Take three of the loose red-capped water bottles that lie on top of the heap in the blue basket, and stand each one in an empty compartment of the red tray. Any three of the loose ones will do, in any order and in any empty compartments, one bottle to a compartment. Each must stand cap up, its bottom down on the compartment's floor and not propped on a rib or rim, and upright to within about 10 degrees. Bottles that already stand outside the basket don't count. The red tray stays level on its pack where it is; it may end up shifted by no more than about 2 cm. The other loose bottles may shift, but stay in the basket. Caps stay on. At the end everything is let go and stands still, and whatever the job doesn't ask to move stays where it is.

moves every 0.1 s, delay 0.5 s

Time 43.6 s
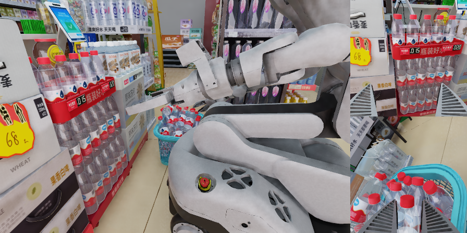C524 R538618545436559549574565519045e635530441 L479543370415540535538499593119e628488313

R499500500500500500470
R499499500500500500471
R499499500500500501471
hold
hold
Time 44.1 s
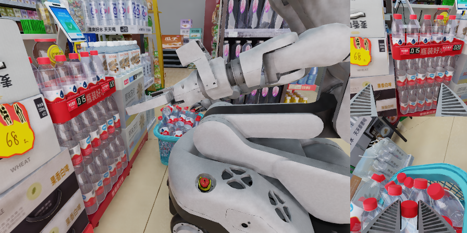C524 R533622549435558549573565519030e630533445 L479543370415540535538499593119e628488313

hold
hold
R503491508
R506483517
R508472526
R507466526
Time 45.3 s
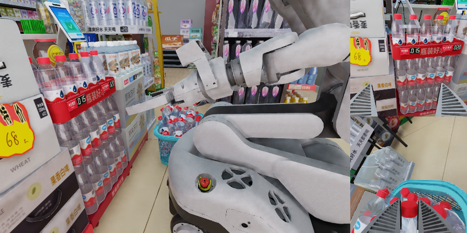C524 R535610558436558550573566518030e633532449 L479543370415540535538499593119e628488313

R469461469510492501490
R469462469510492501490
R469464468510492501490
R469464468511492501490
R468464468512492502490
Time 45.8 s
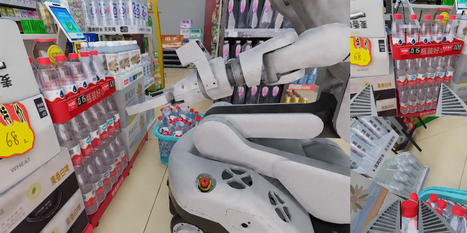C524 R523586551432554549571564529030e637531447 L479543370415540535538499593119e628488313

R468463469512492502490
R467462469511491502490
R467461469511491501490
R466461468512492501490
R465461467512491502490
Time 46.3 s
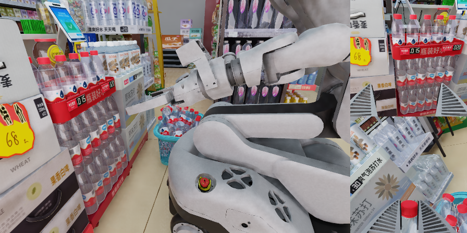C524 R506568534424544547564558550030e639529444 L479543370415540535538499593119e628488313

R465461468512491502490
R465461468512491501490
R465461468512491501490
R465460468512492502490
R465460468512492502490
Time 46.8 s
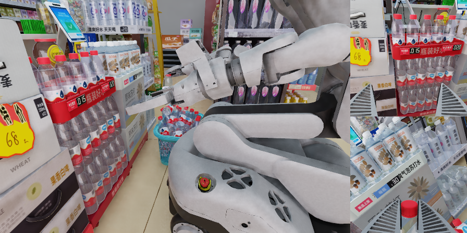C524 R490551517416533543554547570030e637530446 L479543370415540535538499593119e628488313

R465459469512491502490e472508525
R466459470512491502490e468508526
R466458470512492502490
R465458469512492502490
R465457470513492503490
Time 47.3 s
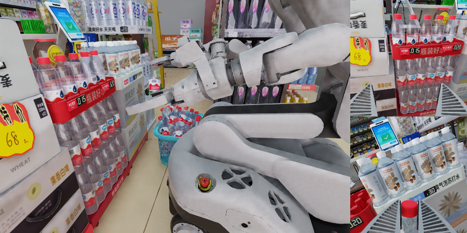C524 R473534499409525534541532585030e629534454 L479543370415540535538499593119e628488313

R466457471513492503490
R466460472512492502490
R469463475511493502490
R472465478510494502490
R484478489506497502490
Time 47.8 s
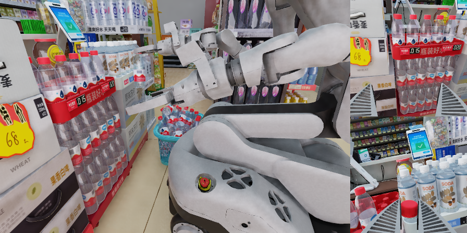C524 R456517481404517523526516595030e612537464 L479543370415540535538499593119e628488313

R494488499
R499497501
R500497501
R500497501
R500497501
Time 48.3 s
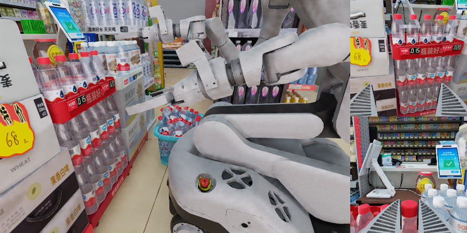C524 R442503468402513513513499599030e592536471 L479543370415540535538499593119e628488313

R500497501
R500498500
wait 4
R487499502
R474498504
R467497506499500499490
R466496506
R467499504
R467501503
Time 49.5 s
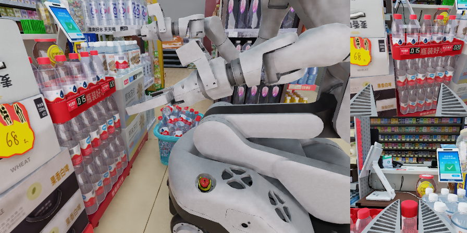C524 R439500467401511513512498599030e589536472 L479543370415540535538499593119e628488313

R476512504
R485522503500500499490
R493519502
R498519502
R500521502
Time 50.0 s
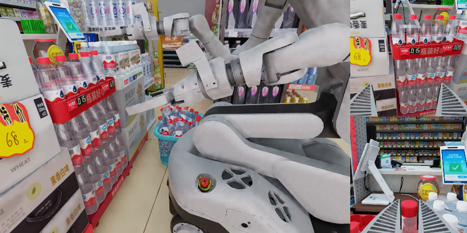C524 R424500469402512512512498599030e577533471 L479543370415540535538499593119e628488313

R501525502
R501519501
R501516501
R501514501
R501514501
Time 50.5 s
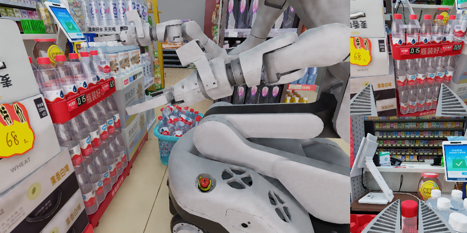C524 R418506470401512512512498599030e575532471 L479543370415540535538499593119e628488313

R501512501
R501510501
R501510501
R500510501
R500510501
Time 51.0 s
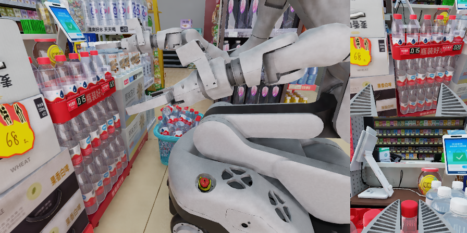C524 R418513470402512512512498599030e578534471 L479543370415540535538499593119e628488313

R501508501
R501506501
R501505501
R501505501
R501505501
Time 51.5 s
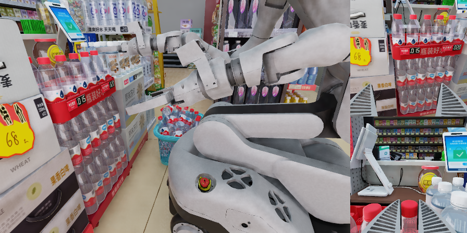C524 R418516470402512512512498599030e579534471 L479543370415540535538499593119e628488313

R501503501
hold
hold
hold
R500501500500500500523
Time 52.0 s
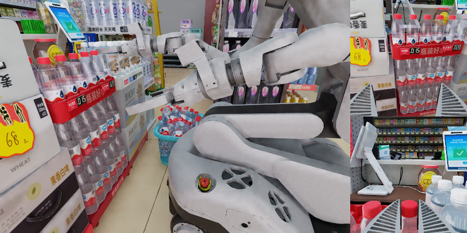C524 R418517470402513512512498599030e580534471 L479543370415540535538499593119e628488313

R500501500500500500523
R500501500500500500520
hold
hold
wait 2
R512499498
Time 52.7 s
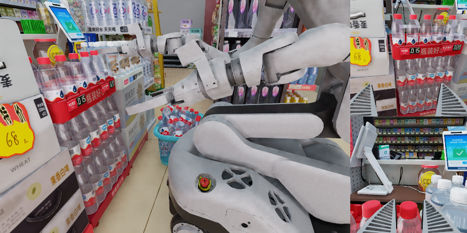C524 R418517470402512512512498599049e580534471 L479543370415540535538499593119e628488313

R525498496
R537498496
R543500495
R544500494
R543501493
R538501494
R533502495
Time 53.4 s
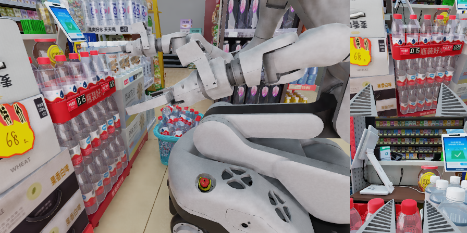C524 R425516469401512512512498599050e586535471 L479543370415540535538499593119e628488313

R518503497
R506504499
R501502501
hold
hold
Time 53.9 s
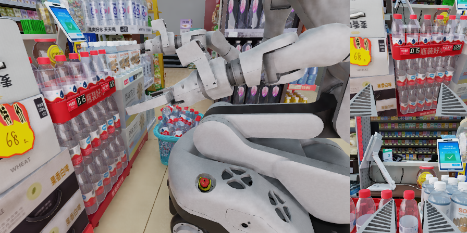C524 R445514467401512512512498599050e602537472 L479543370415540535538499593119e628488313

hold
hold
hold
hold
hold
hold
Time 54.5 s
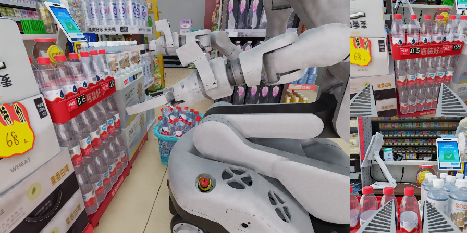C524 R448515466402512512512498599050e606536473 L479543370415540535538499593119e628488313

hold
hold
hold
hold
hold
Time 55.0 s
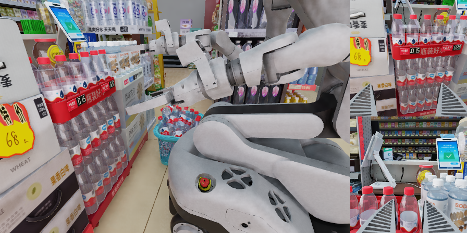C524 R448515466402512512512498599050e606536473 L479543370415540535538499593119e628488313

hold
hold
hold
hold
hold
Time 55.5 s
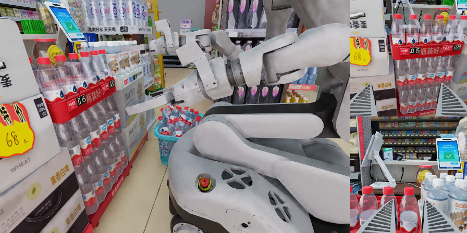C524 R448515466402513512512498599050e606536473 L479543370415540535538499593119e628488313

done
